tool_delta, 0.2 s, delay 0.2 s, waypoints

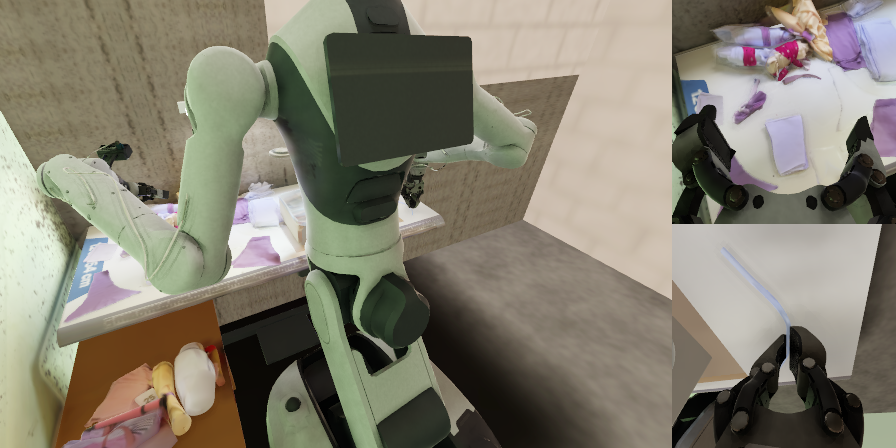R 291 618 1079, -2 100 4, 97 1 24, 2. L -531 410 766, -8 59 80, 99 -3 12, 121. Camera 629, 0 55 84, 100 0 0

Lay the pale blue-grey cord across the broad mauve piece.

R501500480500500500498
